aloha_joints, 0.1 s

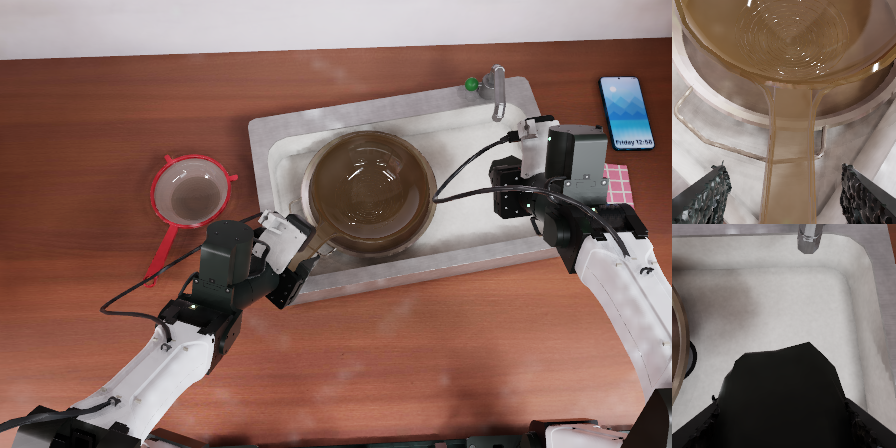R joints 1 83 55 -21 -4 -5, 392 -237 158, 66 7 -75, 11 -99 0, 47. L joints -20 78 28 9 19 16, 309 85 96, 57 -55 -61, -69 -72 0, 50. Camera 19 34 909, 38 -1 -93, -4 -100 -1
[-0.342, 1.356, 0.488, 0.162, 0.338, 0.277, 0.57, 0.012, 1.454, 0.963, -0.366, -0.063, -0.082, 0.54]

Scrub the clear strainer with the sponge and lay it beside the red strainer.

[-0.334, 1.402, 0.475, 0.195, 0.365, 0.312, 0.58, 0.012, 1.454, 0.963, -0.366, -0.063, -0.082, 0.06]
